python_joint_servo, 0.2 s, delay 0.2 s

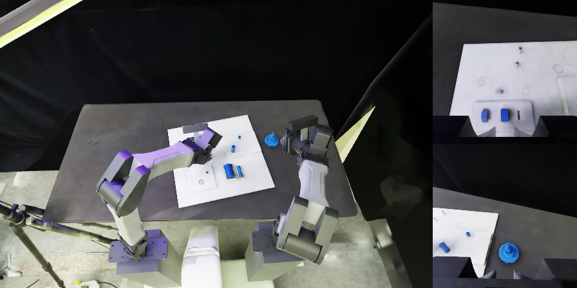R joints -27 65 37 -4 -37 -20, 325 -311 140, 87 23 -42, 26 -97 0, 26. L joints -44 101 65 -24 -34 -43, 329 26 59, 68 11 -72, 14 -99 -2, 26. Camera -196 -26 926, 56 -2 -83, -6 -100 -2
right.servo_j([-0.463, 1.136, 0.651, -0.070, -0.642, -0.357])
right.gripper.move(0.026)
left.servo_j([-0.770, 1.765, 1.138, -0.424, -0.588, -0.742])
left.gripper.move(0.026)

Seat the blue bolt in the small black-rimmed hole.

left.servo_j([-0.794, 1.782, 1.321, -0.482, -0.494, -0.562])
